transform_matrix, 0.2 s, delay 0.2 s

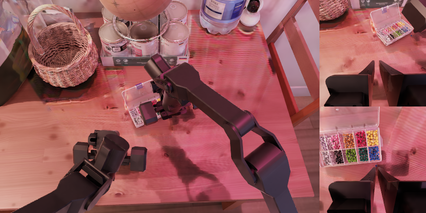R 429 -36 35, 14 4 -99, 29 -96 0, 4. L 323 125 66, 71 -10 -69, -14 -99 0, 9. Camera 53 17 788, 47 -2 -88, -5 -100 0
right matrix: 0.946 0.293 0.141 0.429 0.290 -0.956 0.040 -0.036 0.147 0.003 -0.989 0.035; gripper: 0.004
left matrix: 0.688 -0.138 0.713 0.323 -0.093 -0.990 -0.101 0.125 0.720 0.004 -0.694 0.066; gripper: 0.009

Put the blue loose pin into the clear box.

right matrix: 0.944 0.302 0.132 0.430 0.299 -0.953 0.041 -0.036 0.138 0.001 -0.990 0.027; gripper: 0.021
left matrix: 0.687 -0.142 0.712 0.323 -0.098 -0.990 -0.103 0.125 0.720 0.001 -0.694 0.067; gripper: 0.086
